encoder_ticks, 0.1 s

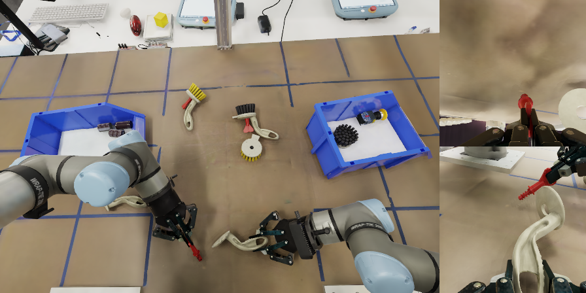R joints 76 -79 157 -130 -37 -142, 226 -72 21, -16 86 -48, 96 24 11, 30. L joints -93 -103 -125 -89 65 -23, 235 109 63, -69 -39 -61, 50 -87 0, 5. Camera 227 -10 687, 41 4 -91, -2 -100 -6
2910,1151,3829,565,1625,435,30,984,876,627,1037,2787,1792,5

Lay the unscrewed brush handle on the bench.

2910,1151,3829,565,1625,435,0,987,867,620,1050,2788,1800,0
